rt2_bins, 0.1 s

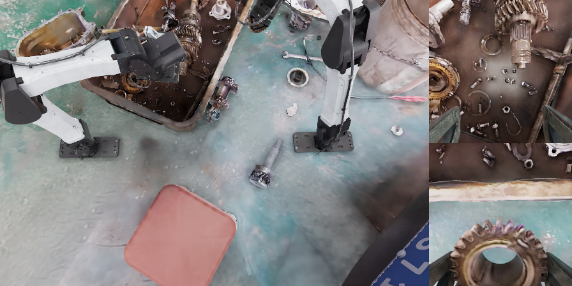R 382 -182 163, 7 30 -95, 90 -44 -7, 75. L 193 123 172, 46 -5 -89, -13 -99 -1, 74. Camera -240 -30 894, 27 0 -96, -2 -100 -1

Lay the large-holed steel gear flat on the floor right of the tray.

0 128 117 127 126 130 129 169 128 128 128 128 128 128 63
